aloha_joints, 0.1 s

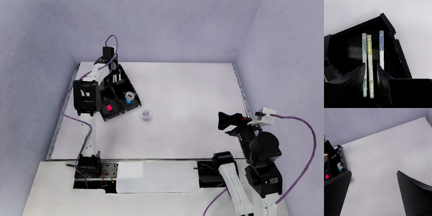R joints 9 11 55 -49 6 23, 136 -287 336, 100 4 -9, 1 -93 -38, 82. L joints -6 136 114 -24 -7 -7, 604 272 72, 69 7 -72, 10 -100 0, 20. Camera -183 2 942, 51 -3 -86, -2 -100 2
[-0.100, 2.375, 1.989, -0.413, -0.128, -0.129, 0.25, 0.158, 0.198, 0.953, -0.851, 0.103, 0.404, 1.00]

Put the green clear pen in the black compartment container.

[-0.098, 2.206, 1.966, -0.543, -0.119, -0.120, 0.73, 0.158, 0.198, 0.953, -0.851, 0.103, 0.404, 1.00]
